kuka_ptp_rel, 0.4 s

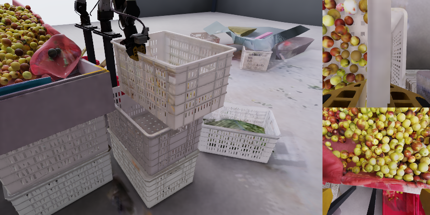R joints -12 76 97 -84 -7 -12, 269 -172 427, 47 2 -88, 4 -100 -1, 94. L joints 73 123 78 -18 -7 -10, 119 606 112, 1 46 -89, 100 -9 -4, 14. Camera 658 1315 405, -59 -61 -53, -73 69 2

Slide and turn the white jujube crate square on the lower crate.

L: PTP_REL {A1 -0.09, A2 0.33, A3 0.01, A4 -0.77, A5 -0.13, A6 -0.10}
L: GRIP(0.0)
